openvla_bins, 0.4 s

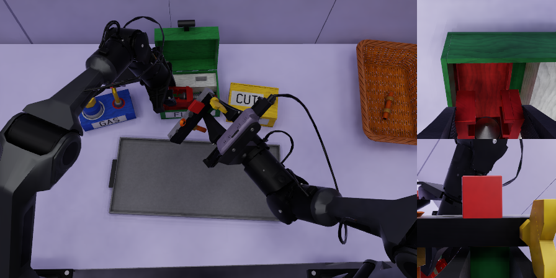R 5 -59 700, -62 -70 35, 61 -71 -34, 26. L -93 -111 891, 30 35 89, -7 -92 39, 44. Camera 855, 4 -39 -92

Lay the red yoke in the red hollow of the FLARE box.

128 128 128 128 128 129 2 128 128 128 128 128 128 0
